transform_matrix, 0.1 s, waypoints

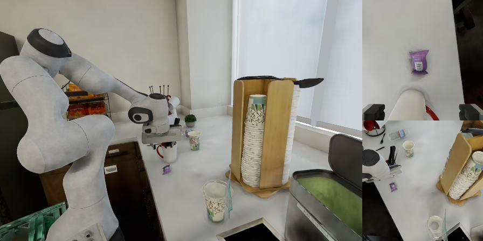R 381 192 141, 14 22 -97, -87 50 -1, 76. Camera -19 -571 519, 54 79 -27, 81 -58 -6
matrix: -0.481 -0.866 0.135 0.381 -0.838 0.499 0.219 0.192 -0.258 -0.008 -0.966 0.141; gripper: 0.076

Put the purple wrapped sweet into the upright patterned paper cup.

matrix: -0.480 -0.866 0.139 0.378 -0.836 0.500 0.226 0.173 -0.265 -0.008 -0.964 0.110; gripper: 0.078
